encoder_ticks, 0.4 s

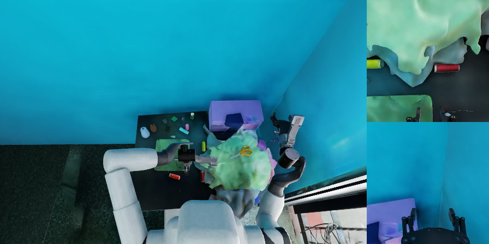R joints 12 18 24 -116 14 58 2, 531 -454 292, 93 -25 -26, -26 -96 0, 71. L joints -105 17 125 -101 -72 54 -23, 348 43 59, 0 -2 -100, -100 5 0, 43. Camera 75 50 1198, 45 0 -90, -4 -100 -2
2183,2248,2326,723,2207,2713,2074,71,851,2238,3470,902,1229,2659,1782,43

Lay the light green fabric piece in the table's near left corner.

2183,2248,2326,723,2207,2713,2074,71,867,2207,3507,921,1199,2633,1823,43
